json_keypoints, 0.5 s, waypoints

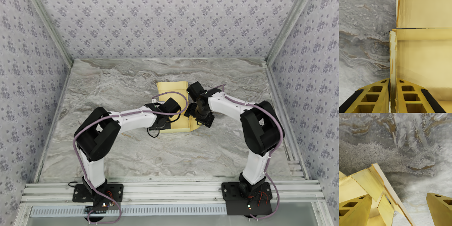R 320 -124 42, 18 6 -98, -44 -89 -14, 75. L 305 58 33, 41 4 -91, 5 -100 -2, 6. Camera -186 15 942, 52 -1 -86, -1 -100 0
{"right": {"points": [298.0, -131.4, 159.7, 341.1, -82.1, 48.5, 299.1, -166.0, 35.4]}, "left": {"points": [255.6, 53.8, 142.5, 305.8, 45.6, 33.0, 304.6, 71.3, 33.6]}}

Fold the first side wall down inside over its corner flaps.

{"right": {"points": [296.5, -131.4, 156.8, 339.7, -81.6, 45.6, 297.3, -166.4, 32.4]}, "left": {"points": [255.6, 54.0, 142.5, 305.7, 48.5, 33.1, 304.8, 68.5, 33.5]}}
